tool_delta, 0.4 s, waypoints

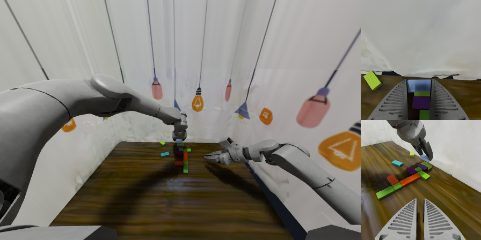R 173 515 486, -57 64 51, 66 0 75, 15. L -9 527 679, -3 82 57, 100 0 6, 56. Base. Camera 584, 0 45 89, 100 0 0

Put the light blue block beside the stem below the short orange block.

R500501500500500500502 L482499486499501500493 B499500500
